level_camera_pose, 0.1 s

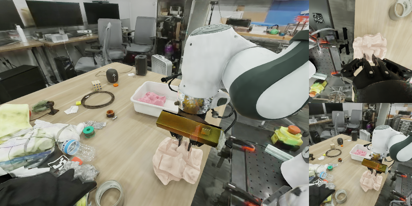R 108 378 291, 2 100 0, -88 2 47, 28. Camera 545, 1 58 81, 100 -2 0
R527594323502600500412502547028

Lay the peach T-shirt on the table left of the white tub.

R526600323500600500412500547000
